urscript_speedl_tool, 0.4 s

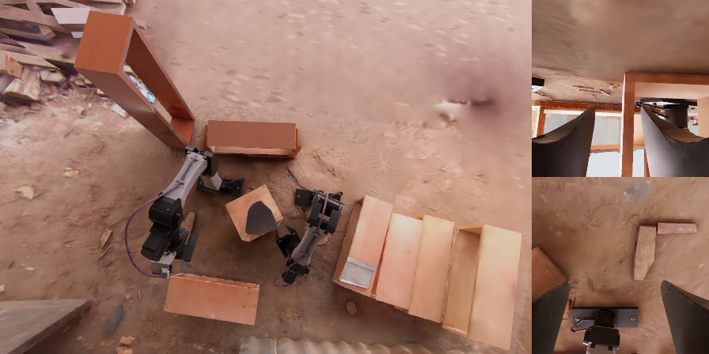R -297 1038 11, -7 89 -46, -99 0 14, 87. L 74 1291 69, -21 85 48, -88 5 -47, 44. Camera 1340, 0 97 23, 100 0 0

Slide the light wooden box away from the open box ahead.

speedl(in_tool([0.000, 0.000, 0.000, 0.00, 0.00, 0.00]), a=5) # right
rq_move(0) # right
speedl(in_tool([0.000, 0.001, 0.001, 0.00, 0.00, 0.01]), a=5) # left
rq_move(126) # left
